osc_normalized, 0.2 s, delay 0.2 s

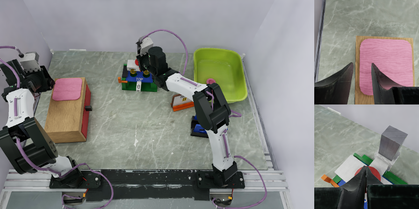R 528 60 186, 81 55 -22, 57 -82 0, 0. L 377 442 186, 82 -2 -58, 7 -99 15, 31. Camera -178 0 946, 51 -3 -86, -1 -100 4

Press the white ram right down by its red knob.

[-0.002, -0.004, -0.010, -0.006, 0.009, 0.000, 1.00, 0.000, 0.000, 0.000, 0.000, 0.000, 0.000, 0.33]
